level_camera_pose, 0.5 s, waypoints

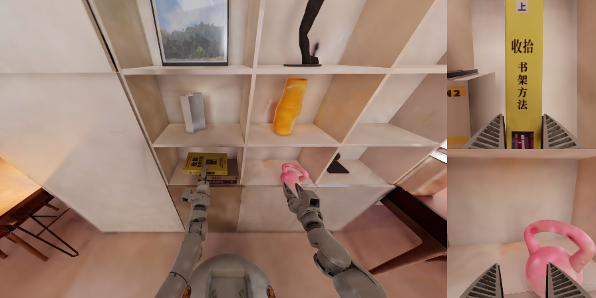R 362 560 433, 13 24 96, 99 -1 -13, 54. L -115 567 550, 0 1 100, 3 -100 1, 44. Base. Camera 717, 0 59 81, 100 0 0
R590640358513524596599499487054 L471642388500501600503400501044 B500500500

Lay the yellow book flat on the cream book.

R599642359516522596599499484055 L479646387500500600501400500000
